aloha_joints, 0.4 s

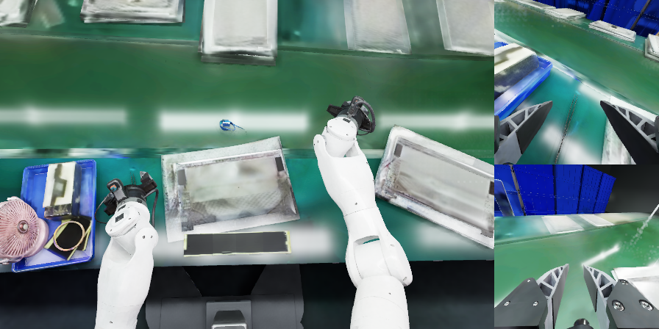R joints -48 -62 57 -61 54 22 -49, 665 -410 137, 73 -54 -42, -55 -83 11, 24. L joints 100 -76 -86 -119 -52 38 56, 432 294 83, 70 31 -64, 50 -85 14, 79. Camera 150 3 933, 37 -6 -93, -2 -100 6
[1.754, -1.332, -1.506, -2.075, -0.902, 0.656, 0.983, 0.99, -0.842, -1.081, 1.003, -1.063, 0.939, 0.376, -0.857, 0.30]

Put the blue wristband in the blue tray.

[1.326, -1.348, -1.131, -1.679, -0.983, 0.681, 0.795, 1.00, -0.842, -1.081, 1.003, -1.063, 0.939, 0.376, -0.857, 0.30]
